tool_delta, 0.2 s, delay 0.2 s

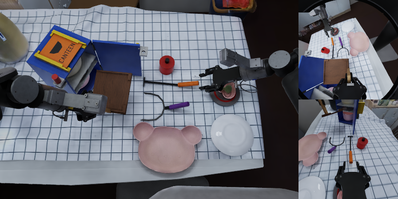R 197 798 389, -77 63 7, 10 0 100, 44. L -153 696 248, 49 86 15, -15 26 -95, 12. Camera 856, 0 93 37, 100 0 0

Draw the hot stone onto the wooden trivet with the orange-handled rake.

R500500500500500500499 L485468505468482518488
